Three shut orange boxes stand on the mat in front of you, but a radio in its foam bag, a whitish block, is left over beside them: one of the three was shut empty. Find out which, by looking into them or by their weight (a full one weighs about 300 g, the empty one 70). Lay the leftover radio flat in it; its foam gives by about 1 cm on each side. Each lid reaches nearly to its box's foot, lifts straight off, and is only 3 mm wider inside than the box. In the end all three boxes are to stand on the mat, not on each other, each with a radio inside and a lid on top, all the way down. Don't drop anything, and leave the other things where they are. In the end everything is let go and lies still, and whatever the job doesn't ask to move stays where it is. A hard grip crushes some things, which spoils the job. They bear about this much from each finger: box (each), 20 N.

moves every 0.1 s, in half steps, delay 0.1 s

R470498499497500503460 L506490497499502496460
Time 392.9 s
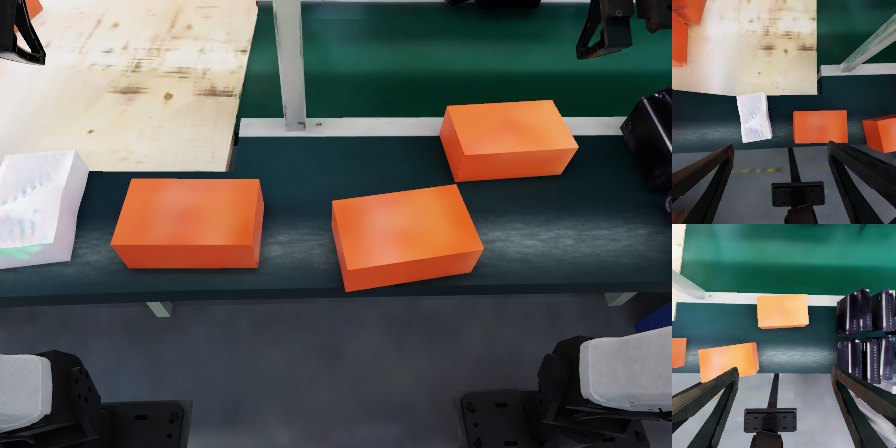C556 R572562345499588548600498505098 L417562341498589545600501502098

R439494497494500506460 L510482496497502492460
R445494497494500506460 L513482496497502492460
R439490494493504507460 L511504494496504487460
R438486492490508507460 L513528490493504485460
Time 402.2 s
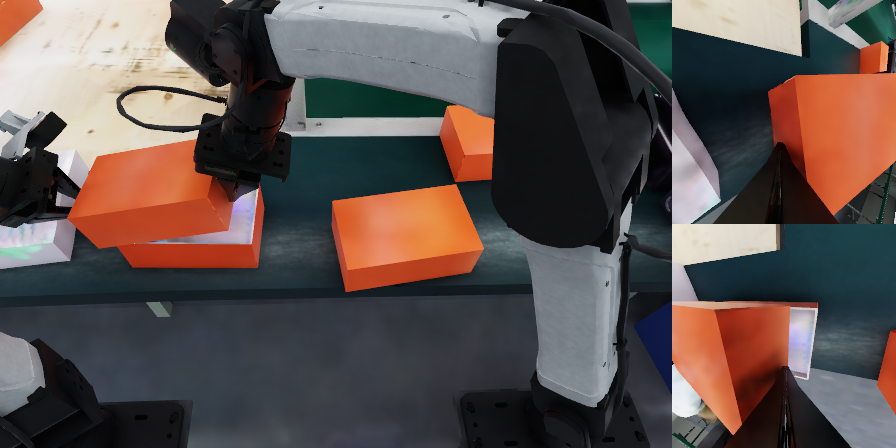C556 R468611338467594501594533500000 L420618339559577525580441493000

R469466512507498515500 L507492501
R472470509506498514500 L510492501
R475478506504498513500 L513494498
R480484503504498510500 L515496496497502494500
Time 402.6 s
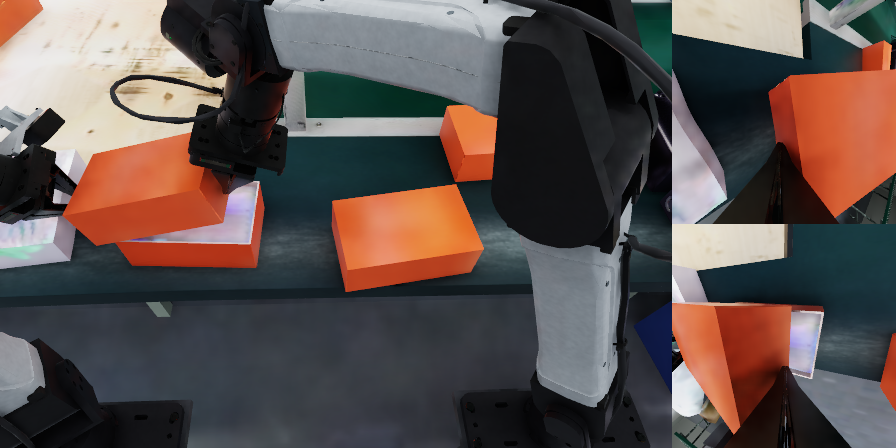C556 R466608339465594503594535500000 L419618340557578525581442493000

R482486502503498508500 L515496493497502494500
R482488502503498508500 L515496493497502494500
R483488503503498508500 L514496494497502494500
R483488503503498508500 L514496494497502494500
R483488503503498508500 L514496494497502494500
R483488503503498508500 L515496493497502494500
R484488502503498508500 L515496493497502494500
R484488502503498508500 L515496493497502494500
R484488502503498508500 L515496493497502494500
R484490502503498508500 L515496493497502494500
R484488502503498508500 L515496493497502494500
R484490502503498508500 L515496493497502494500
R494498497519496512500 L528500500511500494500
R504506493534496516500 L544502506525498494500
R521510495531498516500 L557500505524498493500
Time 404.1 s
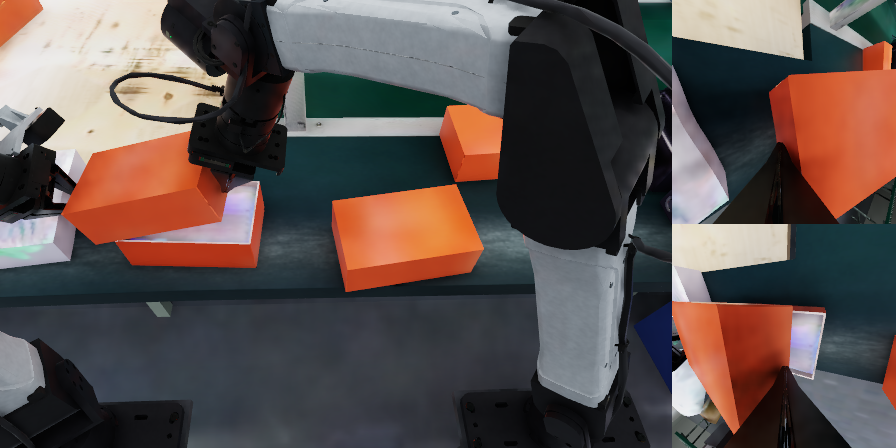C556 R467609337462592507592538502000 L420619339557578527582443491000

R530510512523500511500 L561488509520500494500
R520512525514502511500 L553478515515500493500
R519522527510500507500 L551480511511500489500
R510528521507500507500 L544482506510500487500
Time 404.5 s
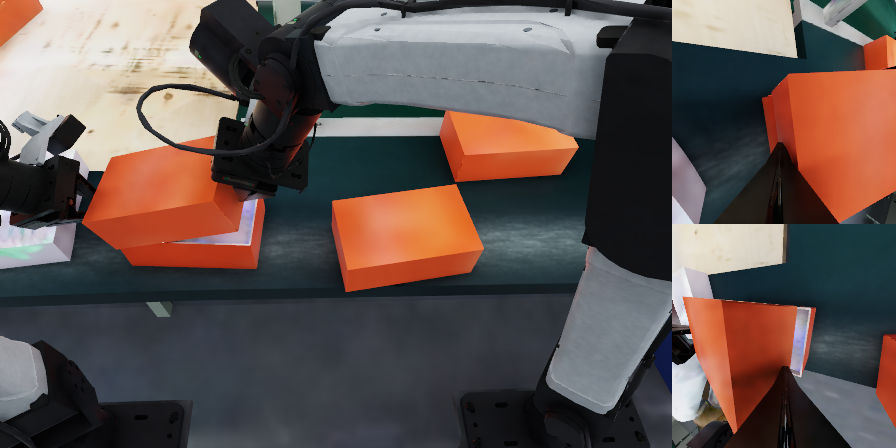C556 R472609336459590514591541504000 L425620340555578531583446487000

R503528517507498507500 L540484502507500487500
R499536516507498507500 L535484504507500487500
R496540516506498508500 L534484502507502487500
R493542513503498506500 L533490501505502486500
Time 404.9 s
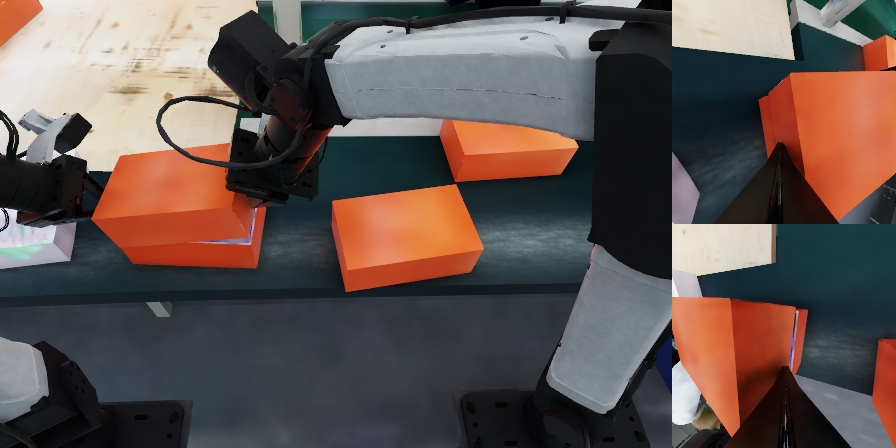C556 R474614337459590514591541504000 L426620340555578531584447486000

R490538510 L530496498503500486500
R492538509501498501500 L528498497503500486500
R492542509 L530500495501500484500
R492542506500496500500 L530502495500500483500
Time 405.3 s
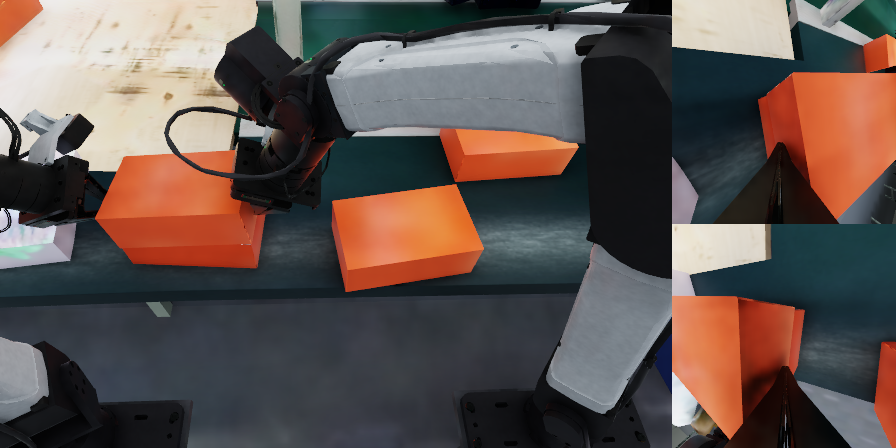C556 R475618337460591514592540504000 L427620340554578531584447486000

R492540506 L528502494498500484500
R492532506 L528502494498500484500
R496522504501498501500 L525496494500498486500
R499514501501498499500 L523494494498498487500
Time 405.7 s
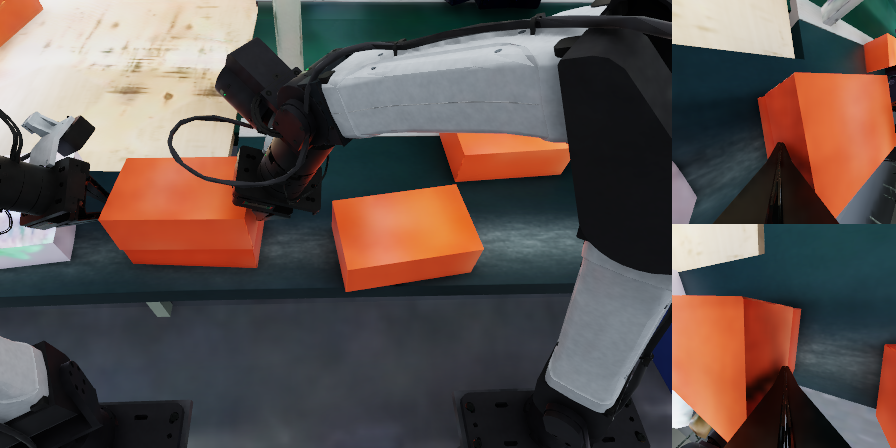C556 R475620337461591513592539503000 L427621340555578531584447486000

R500512503 L523492494498498487500
R500512503 L523492494498498487500
R500512503 L523492494498498487500
R500512503 L523492494498498487500
R500512503 L523492494498498487500
R500512503 L523492494498498487500
R500512503 L523492494498498487500
R500512503 L523492494498498487500
R500512503 L523492494498498487500
R500512503 L523492494498498487500
R499512501 L523492494498498487500
R500512503 L523492494498498487500
R500512503 L523492494498498487500
R499512501 L523492494498498487500
R490510510513498504500 L530492495507500484500
R481508520524498510500 L534490497514502480500
R478508514527498509500 L531492494517500480500
R470496510526496511500 L525490491518498481500
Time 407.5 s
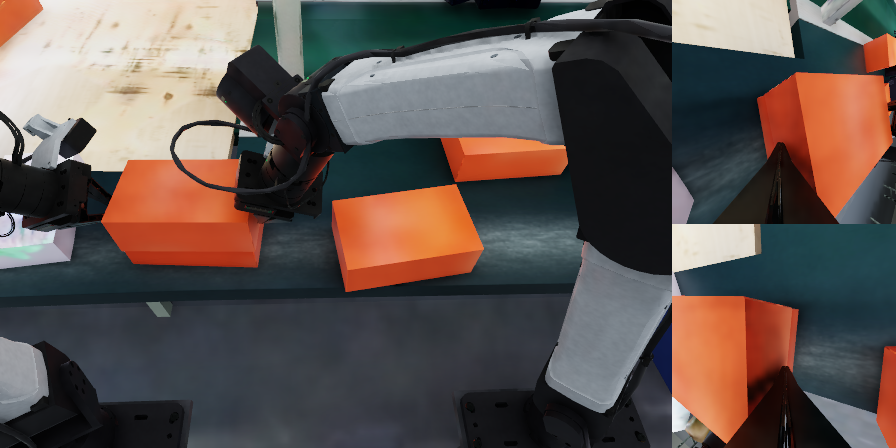C556 R476623337462591517592538504000 L427622339555577533583446485000

R470498510520496511500 L524496493512500481500
R472506509513496510500 L523504494507500482500
R470512510511496511500 L518508501508502486500
R468516510511494511500 L513514507511500489500
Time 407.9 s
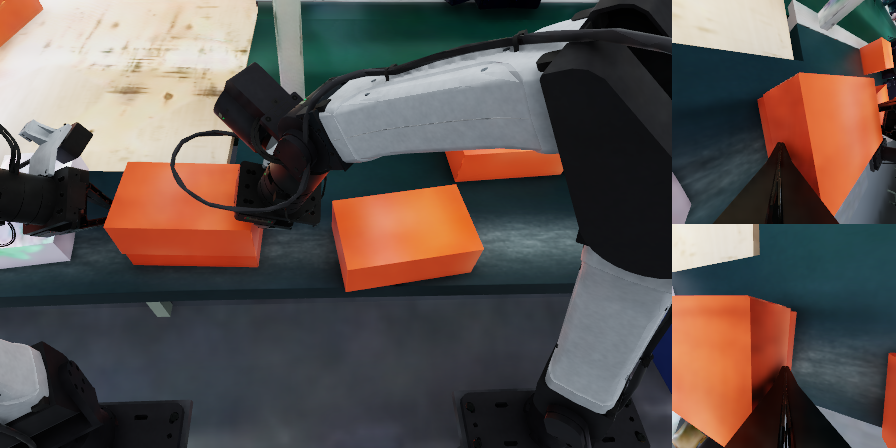C556 R475625337463590521593537506000 L427623339556575536582446484000

R470528510509494511500 L516526504508500489500
R472540509507496510500 L517534503505500489500
R476548505506494508500 L520540497504502487500
R482550502504494507500 L521540495504502487500
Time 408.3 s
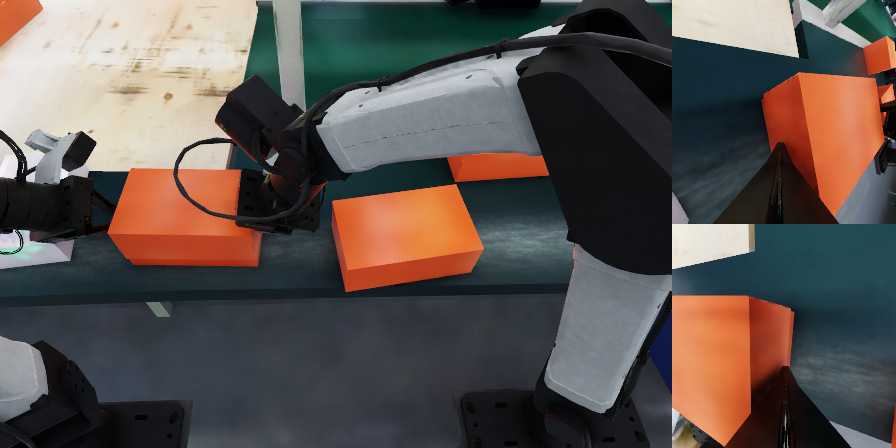C556 R475630337463590521593537507000 L426628340556574536582446484000

R482536502504494507500 L524532490503502486500
R480522500504494507500 L525526488501502484500
R496520499503496503500 L517518488501504490500
R508520500501496499500 L510514487500504494500
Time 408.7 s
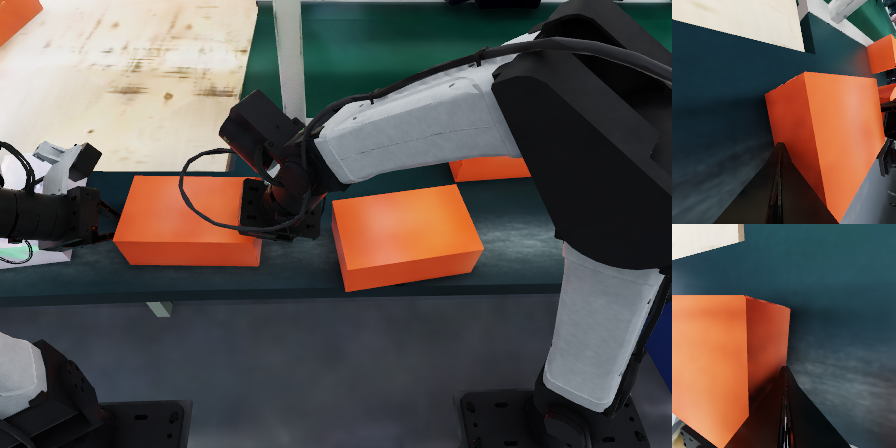C556 R475633337463590522593537507000 L427631340557573537582445483000

R510520498 L508510486499504496500
R518514498500498500500 L500508489
R525512500 L491506492497500494500
R531508500 L486506492496498496500
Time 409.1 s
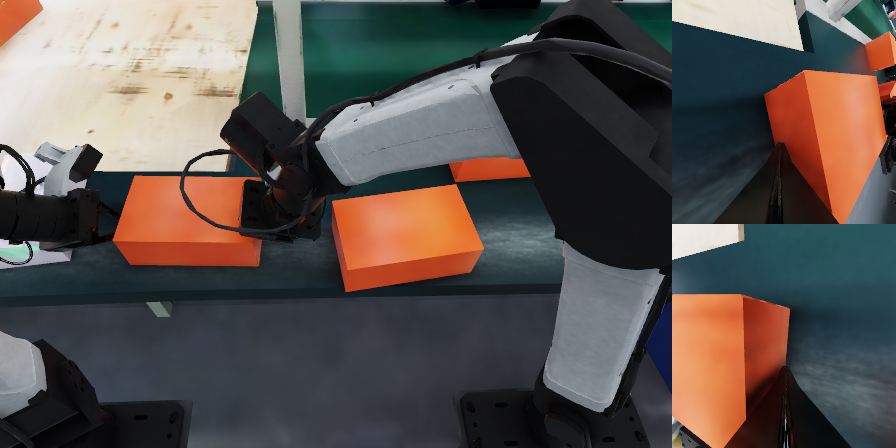C556 R475633338461590522592538508000 L426632339559572536580444481000

R537504499497500500500 L482504496
R537504499 L480504497
R541510498497502494500 L476504502501496504500
R544518495497502489500 L473504505503496508500
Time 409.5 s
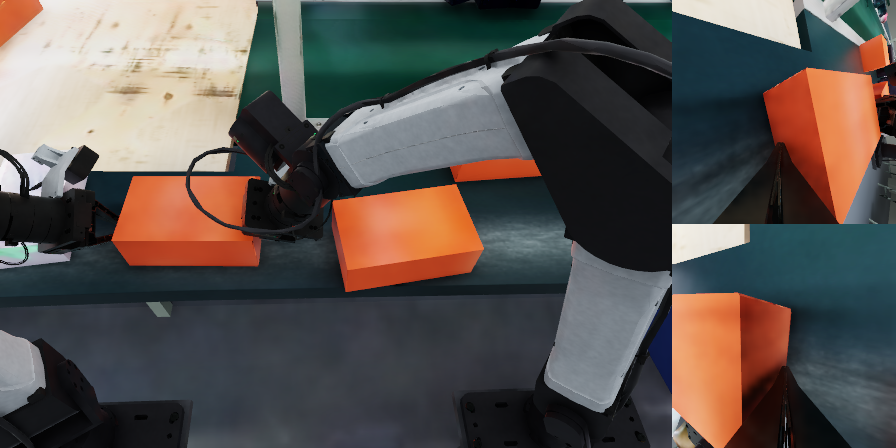C556 R475632337457588521590542509000 L426631339562570535578440482000

R548524494496502485500 L470504508506496511500
R548524494496502485500 L472506509506496511500
R548524494496502485500 L472506509506496511500
R548524494496502485500 L472506509504496513500
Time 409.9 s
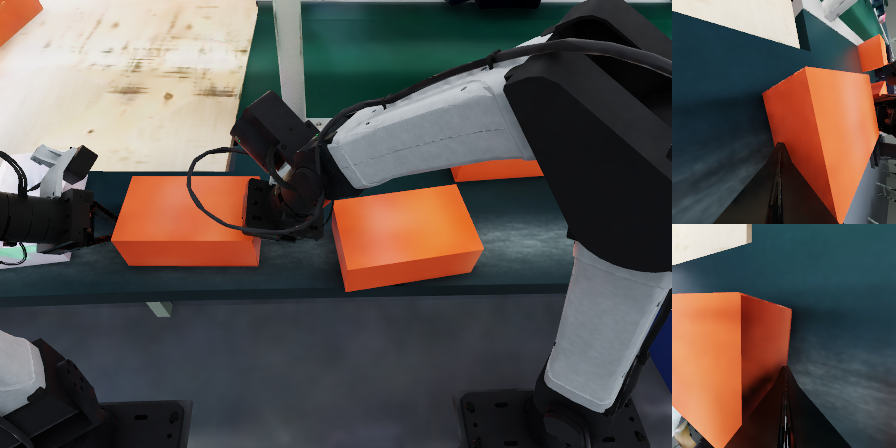C556 R475632337457588521590542509000 L426631338562570535578440482000

R548524494496504485500 L472506509504496513500
R548524494496504485500 L470506510504496513500
R548522494496504485500 L470506510504496513500
R545522494494504483500 L473506510506496511500
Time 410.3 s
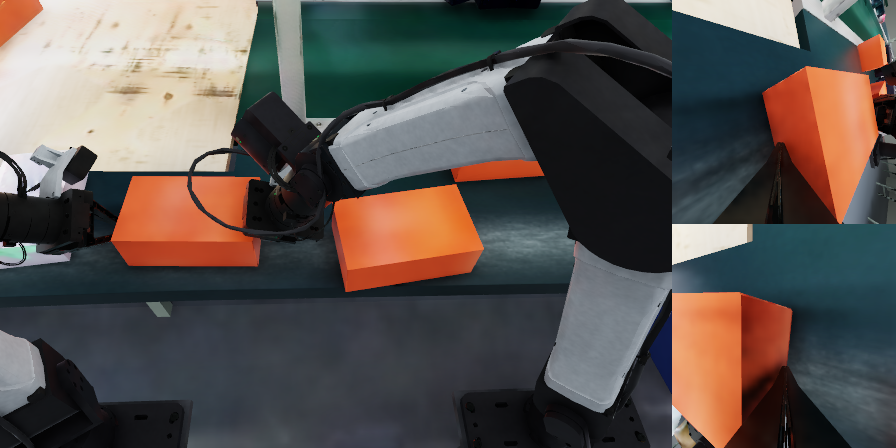C556 R475632337456587521590543510000 L426631338562570535578440482000

R544522495494504483500 L473506510506496511500
R541522495494504483500 L476506510506498511500
R535520492496504485500 L480506512506500511500
R524514493497502489500 L485506510504500510500
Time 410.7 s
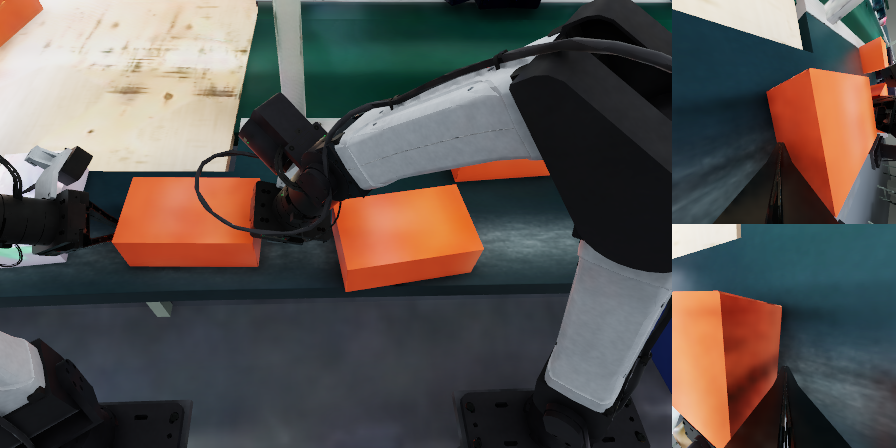C556 R478634337459589520591540509000 L425631338561571536579440483000

R513506496498502493500 L486504509503500508500
R506502500 L489502509503500508500
L489502509504500507500
R497498503 L493500507
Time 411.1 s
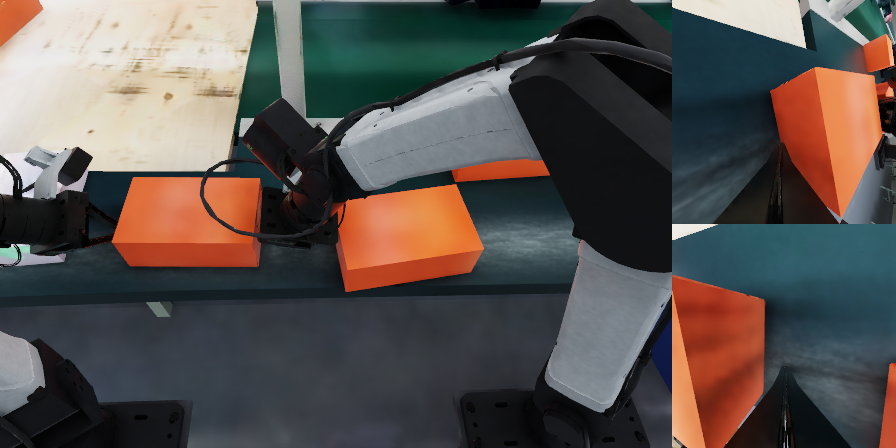C556 R481635336463591519593536508000 L424632338559572536580443483000

R496496501 L496500507
R496498501 L499498504
R496498501 L500498503
R496498501 L504496499
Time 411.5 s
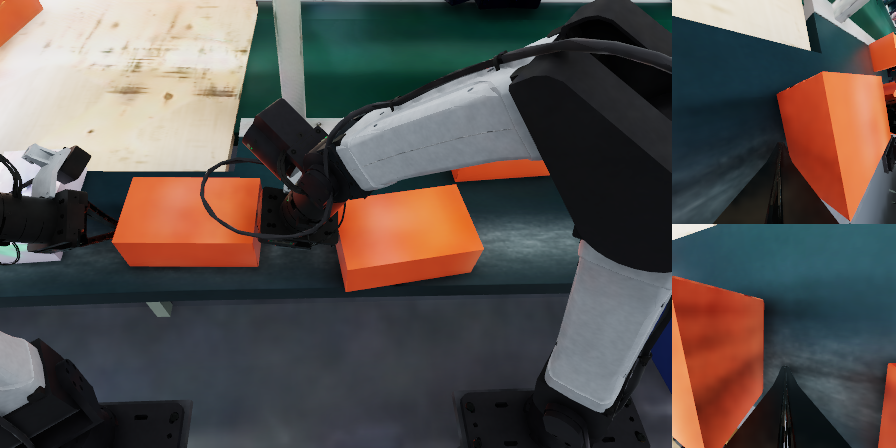C556 R481635336463591519593536508000 L422632340557573537582445482000

R496498501 L508496497
R496498501 L510496496
R496498501 L507496496
R496498501 L507496496
R496498501 L508496497
R496498501 L507496498
R496464501494500494500 L507468498490500490500
R496432501488500486500 L507438498481500485500
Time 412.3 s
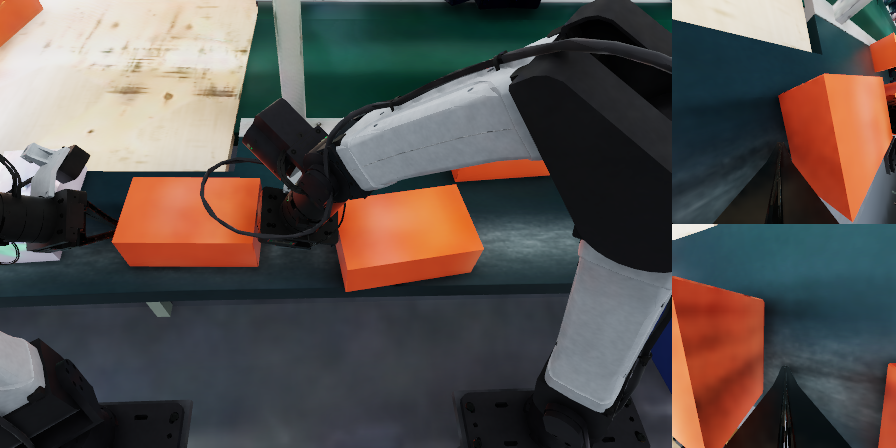C556 R481635336463591519593536508000 L422632340557573537582445482000

R497390500484500482500 L506404497473500479500
R508376491483500478500 L514388486466500475500
R556422479483498480500 L553420465464498479500
R596468470484496485500 L588454455466496486500
